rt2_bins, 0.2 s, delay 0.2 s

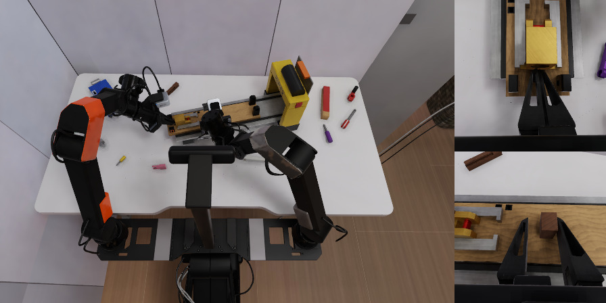R 389 -2 80, 86 22 -45, 25 -97 0, 30. L 359 139 77, 13 -69 -71, -97 -24 4, 1. Camera -178 -37 896, 46 -2 -89, -1 -100 2

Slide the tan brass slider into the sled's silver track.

0 123 126 131 128 128 128 175 127 132 136 128 128 128 251
